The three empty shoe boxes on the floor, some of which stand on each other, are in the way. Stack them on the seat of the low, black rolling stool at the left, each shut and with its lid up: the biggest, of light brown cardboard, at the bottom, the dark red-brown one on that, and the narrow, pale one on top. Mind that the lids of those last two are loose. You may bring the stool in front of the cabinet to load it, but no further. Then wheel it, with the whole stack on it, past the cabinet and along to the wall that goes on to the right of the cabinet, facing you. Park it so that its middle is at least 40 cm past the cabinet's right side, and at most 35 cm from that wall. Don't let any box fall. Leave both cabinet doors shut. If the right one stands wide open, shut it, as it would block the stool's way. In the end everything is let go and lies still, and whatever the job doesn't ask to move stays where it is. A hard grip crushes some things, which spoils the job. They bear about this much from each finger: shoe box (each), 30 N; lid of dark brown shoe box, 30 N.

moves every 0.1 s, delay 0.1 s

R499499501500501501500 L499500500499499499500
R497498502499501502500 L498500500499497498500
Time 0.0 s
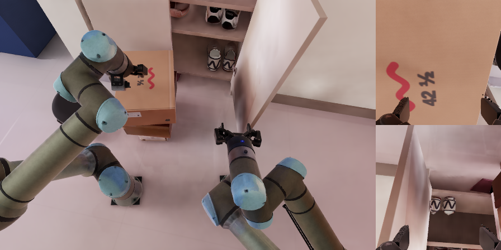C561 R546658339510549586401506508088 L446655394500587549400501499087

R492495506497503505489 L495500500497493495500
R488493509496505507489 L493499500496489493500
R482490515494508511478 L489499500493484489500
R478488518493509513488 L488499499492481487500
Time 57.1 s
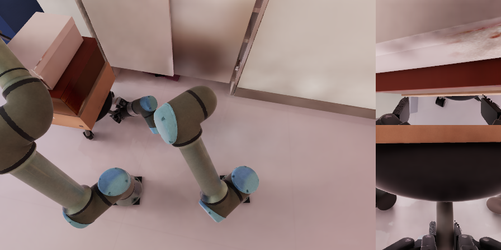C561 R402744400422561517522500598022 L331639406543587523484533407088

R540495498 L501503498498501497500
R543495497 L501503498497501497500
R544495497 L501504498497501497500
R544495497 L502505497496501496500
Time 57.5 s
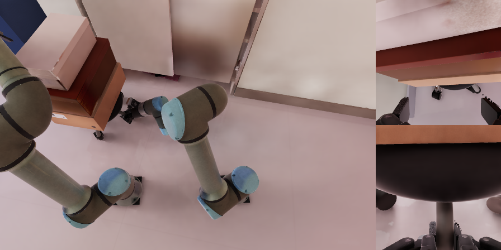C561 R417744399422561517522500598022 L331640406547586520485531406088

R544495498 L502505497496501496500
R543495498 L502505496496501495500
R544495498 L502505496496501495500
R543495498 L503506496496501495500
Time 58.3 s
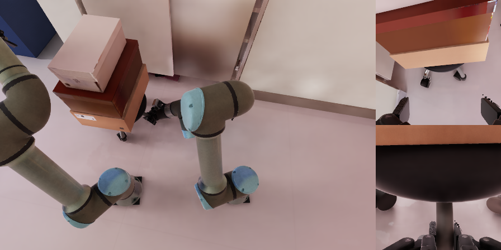C561 R447744397423561517522500598022 L334644403556582512485524404088

R543495498 L522517499496502495500
R543495498 L528523500496501495500
R544495498 L532523501496501495500
R544495498 L539528502495501495500
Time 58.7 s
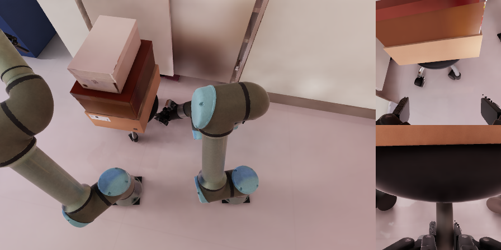C561 R464744396422561517522500598022 L342651403561579506485519403088

R543495498 L542530502496501495500
R543495499 L548534503496501495500
R543495499 L551536503496501495500
R544495499 L557540505495502496500
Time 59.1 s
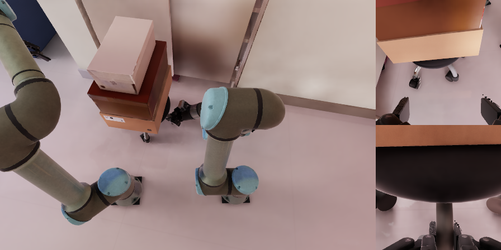C561 R482743395422561517522501598022 L360665404567575501485514402088

R543496499 L560542505496502496500
R544496499 L563544506496502496500
R544496499 L564544506496501495500
R544495499 L565545507495501495500
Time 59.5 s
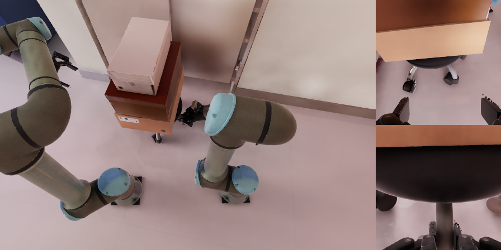C561 R498743394422560517521501598022 L382681406570571495483510402088

R544496499 L564545507496501495500
R545497500 L564545507496501495500
R546497501 L564544507496501495500
R543498501 L564544508495501495500
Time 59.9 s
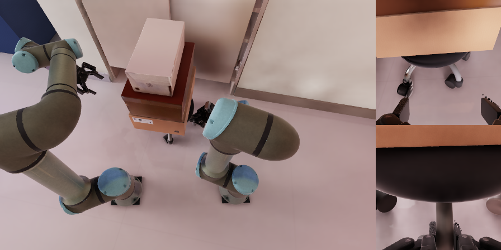C561 R514743394422560517521501598022 L405697409575566491483506402088

R541499500 L564545508495502495500
R535500501 L559542508496502496500
R532499502 L555540507496501496500
R525499502 L544532507497501497500
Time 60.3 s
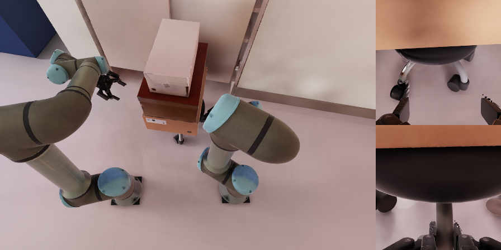C561 R527743393422560517521500598022 L427712412578561486481502402088

R521499501 L537528506497501497500
R513500501 L523518506
R509500502 L516513504
R504500502 L506506503
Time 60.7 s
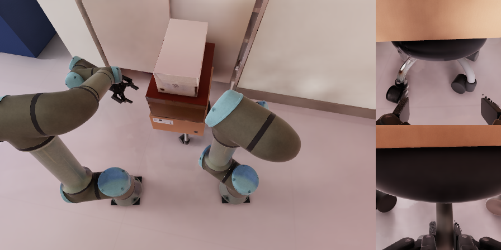C561 R532743393422560517521500598022 L437720414579559484480501402088

R503499502 L503503501
R501499501
R501499501
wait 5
R500499501500500500514 L501500500
